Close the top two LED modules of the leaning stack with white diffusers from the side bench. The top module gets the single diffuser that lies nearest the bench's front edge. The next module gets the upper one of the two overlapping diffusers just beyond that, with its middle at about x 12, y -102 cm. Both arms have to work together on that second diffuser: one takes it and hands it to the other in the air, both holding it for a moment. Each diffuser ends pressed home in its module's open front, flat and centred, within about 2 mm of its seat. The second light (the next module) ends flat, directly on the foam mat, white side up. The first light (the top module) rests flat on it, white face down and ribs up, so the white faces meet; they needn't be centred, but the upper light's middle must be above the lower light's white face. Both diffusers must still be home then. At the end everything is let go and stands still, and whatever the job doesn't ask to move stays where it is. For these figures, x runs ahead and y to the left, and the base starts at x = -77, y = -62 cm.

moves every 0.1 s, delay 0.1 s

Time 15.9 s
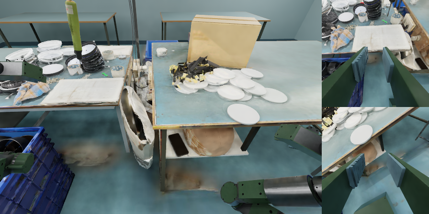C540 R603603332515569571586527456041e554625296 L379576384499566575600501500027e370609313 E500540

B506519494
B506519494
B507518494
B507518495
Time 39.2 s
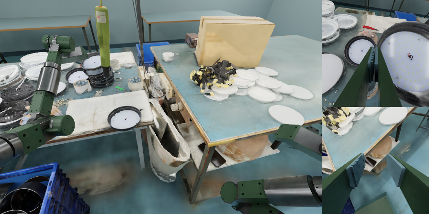C540 R607604332515569571586527456041e559626296 L386589458486560579596489525002e411587330 E500540

L499484499
L500487499
L499494500
L500498501
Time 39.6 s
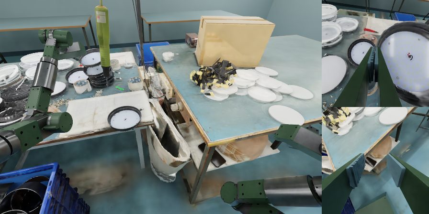C540 R607604332515569571586527456041e559626296 L385585458486560579596489525002e410585331 E500540

hold
hold
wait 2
L500500498e500502499
L499502493499499500499e500507498
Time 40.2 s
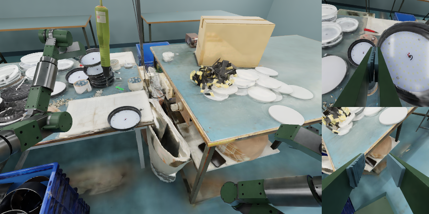C540 R607604332515569571586527456041e559626296 L385584458486560579596489525002e410586330 E500540

L499507486498500500499e499513496
L500511479497500500499e499520493
L500515472496500500499e499525491
L501516466496501500499e499530488
